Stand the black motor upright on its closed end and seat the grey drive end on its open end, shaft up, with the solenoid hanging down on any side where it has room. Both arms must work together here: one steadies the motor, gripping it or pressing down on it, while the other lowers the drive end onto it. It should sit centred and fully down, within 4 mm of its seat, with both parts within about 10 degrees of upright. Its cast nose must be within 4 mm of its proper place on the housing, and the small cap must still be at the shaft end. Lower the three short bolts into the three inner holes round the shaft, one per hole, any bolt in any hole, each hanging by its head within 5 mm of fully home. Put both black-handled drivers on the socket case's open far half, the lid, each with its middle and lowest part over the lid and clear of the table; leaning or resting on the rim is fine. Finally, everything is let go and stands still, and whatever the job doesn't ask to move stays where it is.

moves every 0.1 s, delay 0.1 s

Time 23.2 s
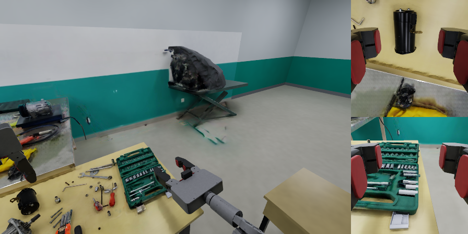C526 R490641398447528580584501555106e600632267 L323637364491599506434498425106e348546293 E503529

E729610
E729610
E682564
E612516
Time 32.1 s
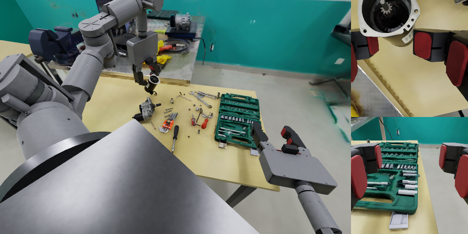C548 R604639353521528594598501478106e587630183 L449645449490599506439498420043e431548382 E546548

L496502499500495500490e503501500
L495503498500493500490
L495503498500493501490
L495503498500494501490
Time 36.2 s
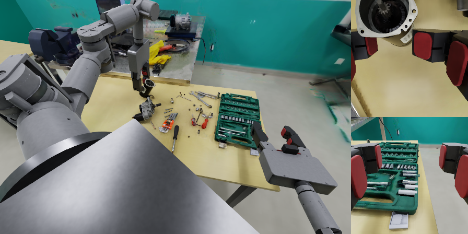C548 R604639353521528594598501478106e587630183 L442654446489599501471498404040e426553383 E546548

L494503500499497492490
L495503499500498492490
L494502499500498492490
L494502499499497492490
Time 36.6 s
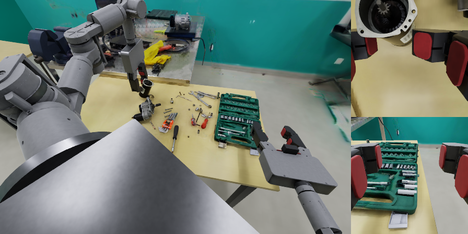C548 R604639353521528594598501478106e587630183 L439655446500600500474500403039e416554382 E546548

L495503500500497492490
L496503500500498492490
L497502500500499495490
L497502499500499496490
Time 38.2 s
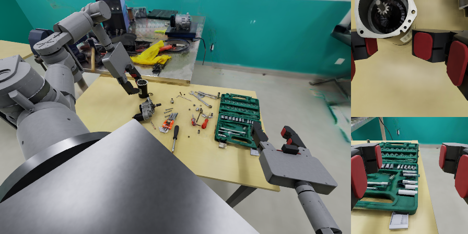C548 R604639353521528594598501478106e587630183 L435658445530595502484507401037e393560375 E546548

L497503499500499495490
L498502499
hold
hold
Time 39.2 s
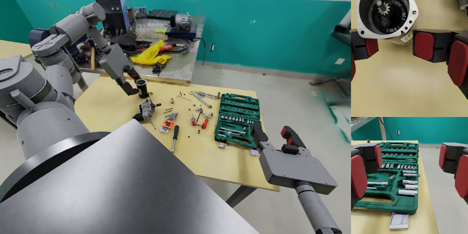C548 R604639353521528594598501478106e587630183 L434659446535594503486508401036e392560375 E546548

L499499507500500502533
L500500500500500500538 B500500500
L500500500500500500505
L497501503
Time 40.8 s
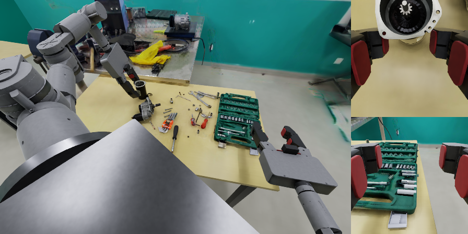C548 R604639353521528594598501478106e587630183 L433659448533594503489507401082e395560376 E546548

hold
L500499500500500500505
hold
hold
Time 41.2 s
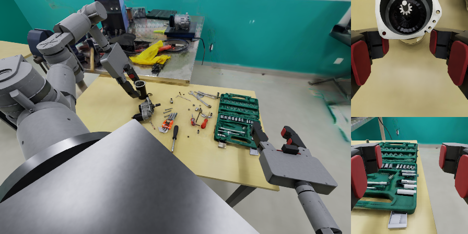C548 R604639353521528594598501478106e587630183 L433659448533594503489507401079e395560376 E546548

hold
L500500500500500500506
hold
hold
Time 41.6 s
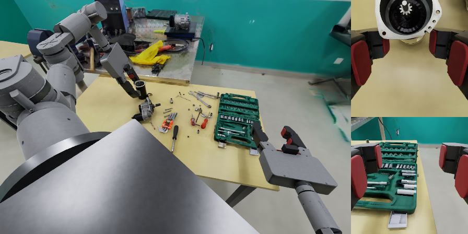C548 R604639353521528594598501478106e587630183 L433659448533594503489507401077e395560376 E546548

L500500500500500500505
L500500500500500500505
hold
hold
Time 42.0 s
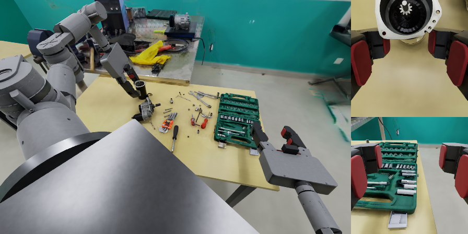C548 R604639353521528594598501478106e587630183 L433659448533594503489507401076e395560376 E546548

L500500500500500500507
hold
hold
hold
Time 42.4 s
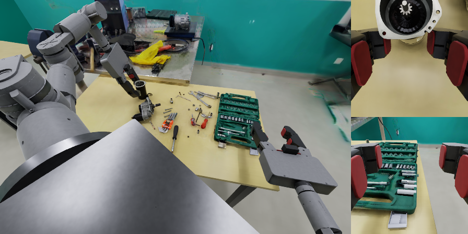C548 R604639353521528594598501478106e587630183 L433659448533594503489507401077e395560376 E546548

L500500500500500500505
hold
hold
L500500500500500500506
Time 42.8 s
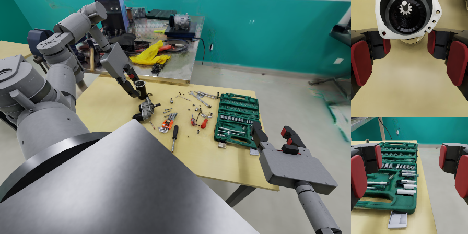C548 R604639353521528594598501478106e587630183 L433659448533594503489507401080e395560376 E546548

hold
hold
hold
hold
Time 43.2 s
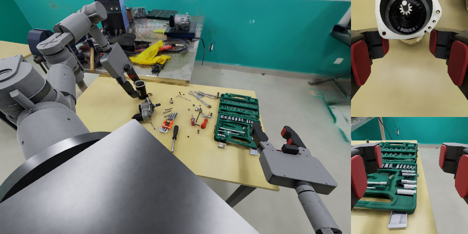C548 R604639353521528594598501478106e587630183 L433659448533594503489507401083e395560376 E546548

hold
hold
L500499500500500500506
hold
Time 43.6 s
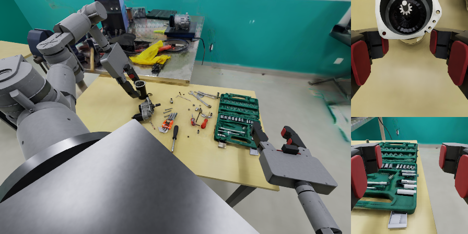C548 R604639353521528594598501478106e587630183 L433659448533594503489507401082e395560376 E546548

hold
L500500500500500500505
hold
hold
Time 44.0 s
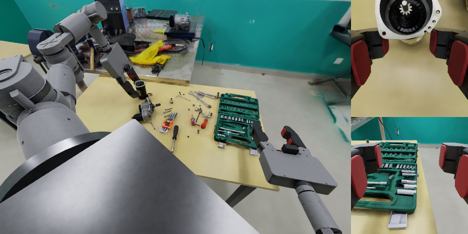C548 R604639353521528594598501478106e587630183 L433659448533594503489507401079e395560376 E546548

hold
L500500500500500500506
hold
hold
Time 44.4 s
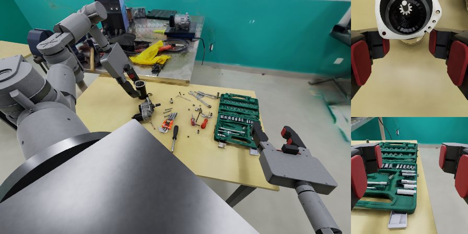C548 R604639353521528594598501478106e587630183 L433659448533594503489507401077e395560376 E546548

L500500500500500500506
hold
hold
hold
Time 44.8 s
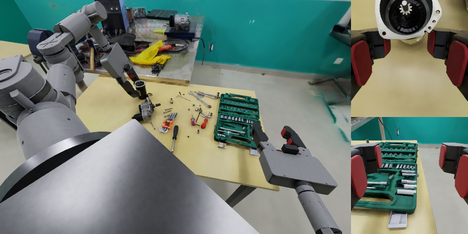C548 R604639353521528594598501478106e587630183 L433659448533594503489507401075e395560376 E546548

L500499500500500500506
hold
hold
L500500500500500500506
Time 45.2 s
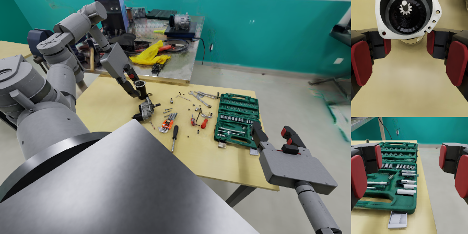C548 R604639353521528594598501478106e587630183 L433659448533594503489507401077e395560376 E546548

hold
hold
hold
L500500500500500500506
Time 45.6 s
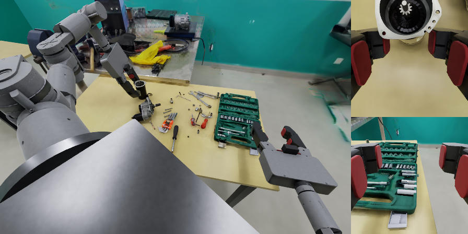C548 R604639353521528594598501478106e587630183 L433659448533594503489507401080e395560376 E546548

hold
hold
L500499500500500500533
L500498500500500500528
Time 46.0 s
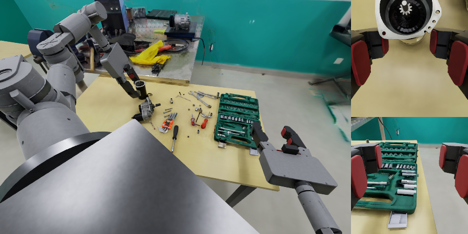C548 R604639353521528594598501478106e587630183 L433659448533594503489507401092e395560376 E546548

L503495499499497505508
L508492499498494509500
L509492500499493510500
L509492500499494510500
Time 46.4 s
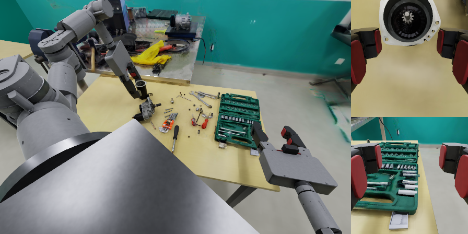C548 R604639353521528594598501478106e587630183 L436657448526597503494505400106e398558377 E546548

L508491500498494510500
L509491500498493510500
L510491500498493510500
L509492500498493511500
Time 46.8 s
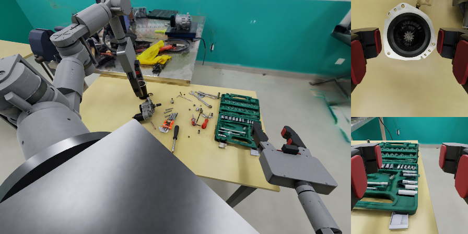C548 R604639353521528594598501478106e587630183 L440654448511599502503502400106e408555381 E546548

L506495500499496506484
L503498500500500501484
hold
L499500500500500500506
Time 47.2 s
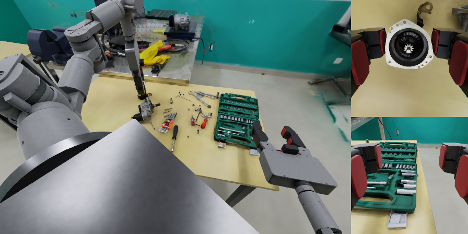C548 R604639353521528594598501478106e587630183 L442652448503600501508501400089e418552382 E546548

L500499500
hold
L500500500500500500506
hold
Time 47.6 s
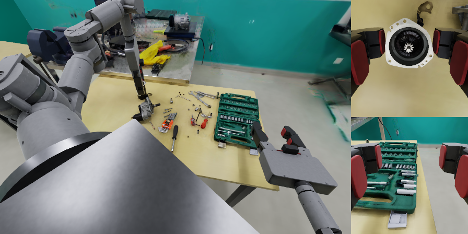C548 R604639353521528594598501478106e587630183 L441652448503600501508501400092e418552382 E546548

hold
hold
hold
hold
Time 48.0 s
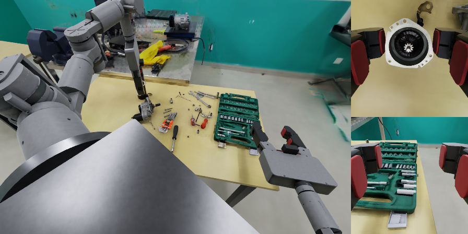C548 R604639353521528594598501478106e587630183 L441652448503600501508501400090e418552382 E546548

hold
L500500500500500500506
hold
hold
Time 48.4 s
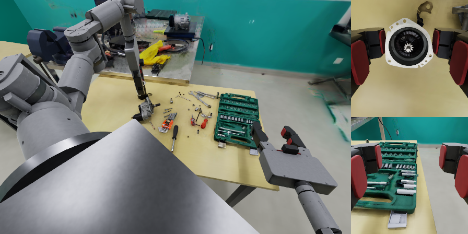C548 R604639353521528594598501478106e587630183 L441652448503600501508501400088e418552382 E546548

L500499500500500500505
hold
hold
hold
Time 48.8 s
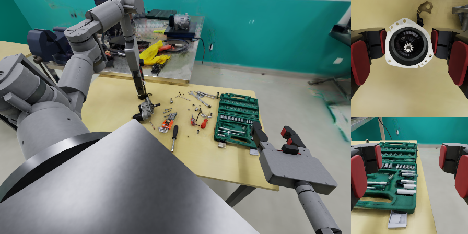C548 R604639353521528594598501478106e587630183 L441652448503600501508501400087e418552382 E546548

L500500500500500500505
hold
hold
L500500500500500500506
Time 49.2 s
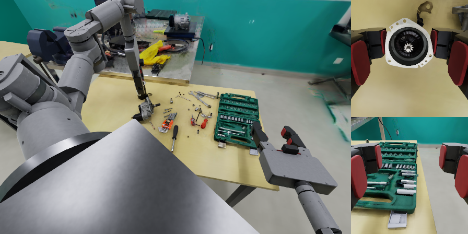C548 R604639353521528594598501478106e587630183 L441652448503600501508501400088e418552382 E546548

hold
hold
hold
L500500500500500500505
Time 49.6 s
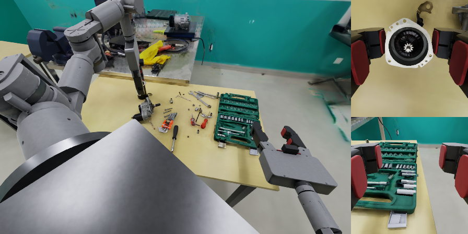C548 R604639353521528594598501478106e587630183 L441652448503600501508501400091e418552382 E546548

hold
hold
L500499500500500500505
hold
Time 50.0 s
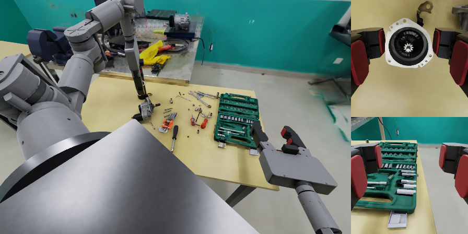C548 R604639353521528594598501478106e587630183 L441652448503600501508501400093e418552382 E546548

hold
L500500500500500500505
hold
hold
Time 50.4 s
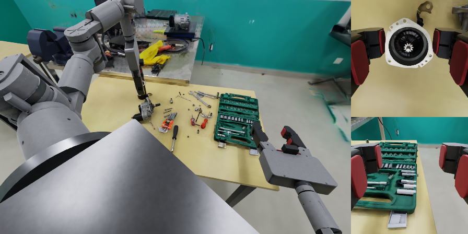C548 R604639353521528594598501478106e587630183 L441652448503600501508501400089e418552382 E546548

hold
L500500500500500500505
hold
hold
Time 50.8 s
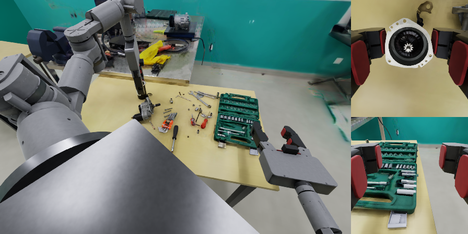C548 R604639353521528594598501478106e587630183 L441652448503600501508501400086e418552382 E546548

L500500500500500500505
hold
L500499500500500500486
L500499500500500500489
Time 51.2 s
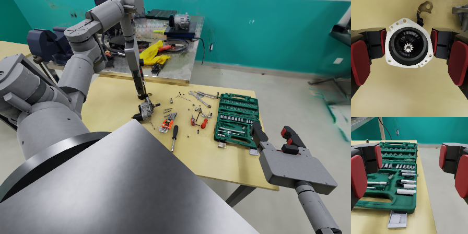C548 R604639353521528594598501478106e587630183 L441652448503600501508501400078e418552382 E546548

L499500500500500501512
hold
hold
hold
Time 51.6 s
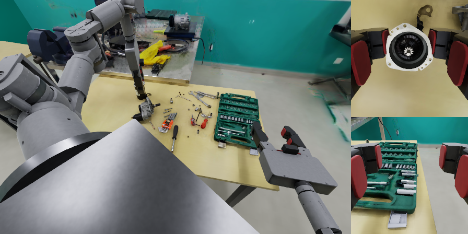C548 R604639353521528594598501478106e587630183 L442652448503600501508501400075e418552382 E546548

hold
hold
hold
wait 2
L500500500500500500460
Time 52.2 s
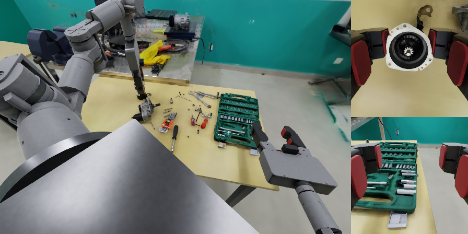C548 R604639353521528594598501478106e587630183 L442652448503600501508501400075e418552382 E546548

L500500500500500500460
L500500500500500500460
L501500500500500499462
L500500500500500500463
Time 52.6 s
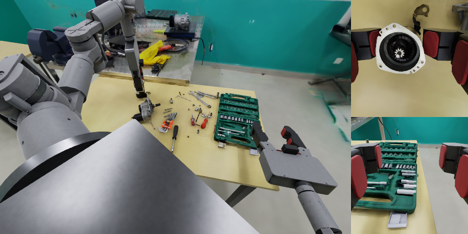C548 R604639353521528594598501478106e587630183 L441652447502600501508501400049e418552382 E546548

L500500500500500500463
L499500500500500500463
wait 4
L506486494501508500490
L512473489501516500490
L513469487501519500490
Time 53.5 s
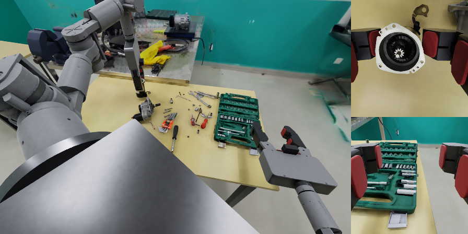C548 R604639353521528594598501478106e587630183 L442649446502600501500501400049e416551382 E546548

L512468487501519500490
L512468486501519499490
L513469487501518499490
L513469487501518500490
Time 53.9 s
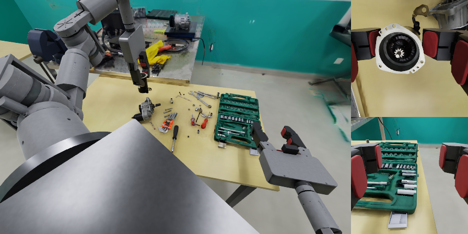C548 R604639353521528594598501478106e587630183 L448635440504600502472503404049e414546381 E546548

L512468487501519500490
L513468487501519500490
L513469487501519500490
L513469487501519500490
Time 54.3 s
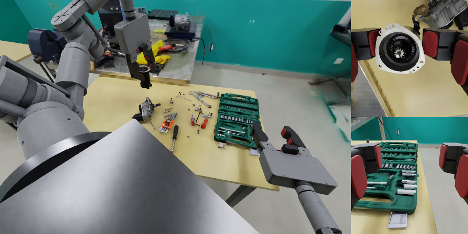C548 R604639353521528594598501478106e587630183 L453622435504600502446504416049e416540380 E546548

L514468487501519500490
L508481492500510500490
L502495498
hold
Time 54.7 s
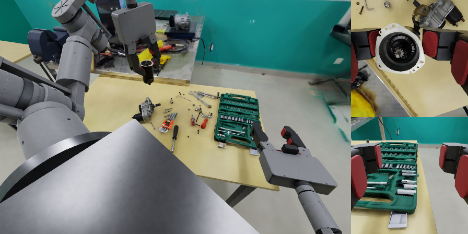C548 R604639353521528594598501478106e587630183 L458612431505600501430504429049e420535379 E546548

hold
L513498500502502499490e500499500
L548494500506506498490e511492498
L591491491509510497490e527483495
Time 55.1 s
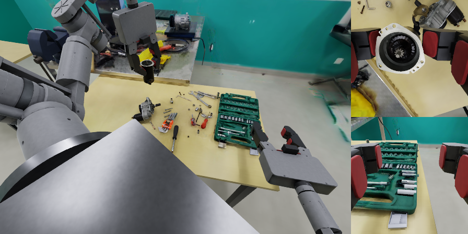C548 R603639354521528594598501478106e587630183 L461612431505600504430506429049e421534379 E546548

L622494468509514495490e539476491
L631506437506516495490e544473486
L619522408501514496490e547472481
L589535392497511499490e545475478
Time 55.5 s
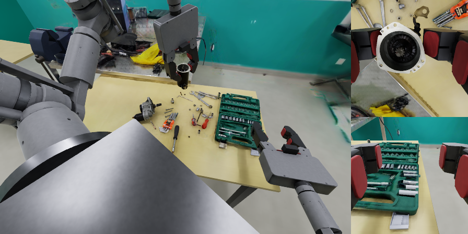C548 R604639353521528594598501478106e587630183 L512613413513598513418518446049e437525375 E546548

L555542394494507502490e539479477
L526539414494504503490e530484480
L509526449497501502490e517491487
L503509482e507496495
